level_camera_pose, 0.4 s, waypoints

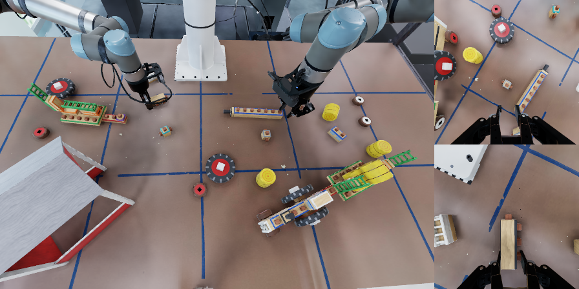R -280 680 517, 0 100 0, 48 0 -88, 43. L 278 529 387, 0 100 0, -54 0 84, 37. Camera 700, 4 90 42, 100 -5 0
R430670379500600500548500412043 L569632347500600500446500584037

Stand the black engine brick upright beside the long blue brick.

R429669379500600500548500412036
